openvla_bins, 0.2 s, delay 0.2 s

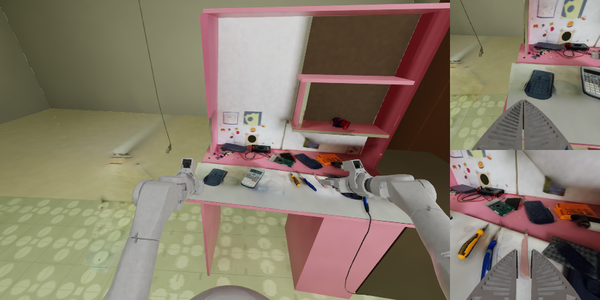R 489 152 893, -16 10 98, 98 -10 17, 27. L -122 142 806, 6 11 99, 100 4 -6, 0. Base. Camera 607, 0 -86 -50

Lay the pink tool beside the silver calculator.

128 130 130 128 128 128 60 128 128 128 128 128 128 0 128 128 128
